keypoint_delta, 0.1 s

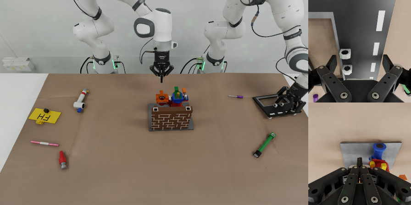R 45 719 696, 2 94 -34, 100 -1 3, 0. L 729 842 599, -22 95 -22, 17 -18 -97, 87. Camera 876, 1 80 60, 100 -1 0

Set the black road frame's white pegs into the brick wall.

R499500499504499501495499500 L500504499498498495498501503
